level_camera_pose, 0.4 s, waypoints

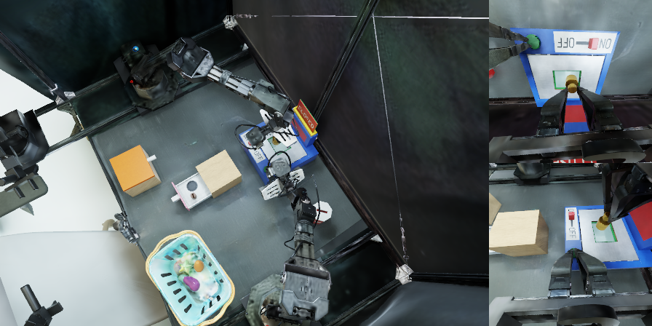R 86 1090 320, -40 57 71, 87 1 49, 0. L 120 1073 433, 0 100 1, -56 -1 83, 18. Camera 1193, 0 95 30, 100 0 0
R522773330460557571587501549000 L530768358500600501444499583018

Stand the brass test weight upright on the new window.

L531769358500600500445500583012
